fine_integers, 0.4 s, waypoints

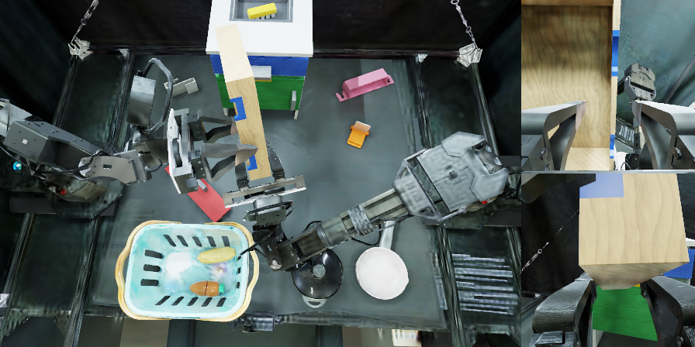R 6 32 257, 90 25 36, 25 -97 6, 36. L -38 34 364, 25 -97 4, -88 -21 42, 47. Camera -244 3 777, 34 2 -94, 3 -100 -1
569,3157,25665,-16608,-2789,-24434,3601,-3808,3367,36449,14827,-7000,10930,4687

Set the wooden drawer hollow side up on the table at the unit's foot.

570,3154,25677,-16609,-2776,-24427,0,-3619,3231,36902,14786,-6868,10960,4600
